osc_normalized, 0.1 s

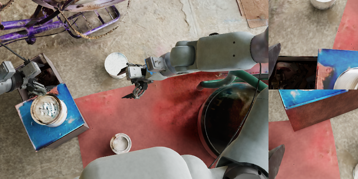R 373 -11 279, -1 72 -69, 100 1 0, 87. L 461 236 287, 21 -58 -79, -93 -37 2, 93. Camera 90 -6 1448, 22 -4 -97, -20 -98 0

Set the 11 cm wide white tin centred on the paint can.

[0.027, -0.156, 0.039, 0.000, 0.000, 0.000, -0.70, 0.043, -0.128, -0.057, 0.011, 0.002, 0.108, -0.95]
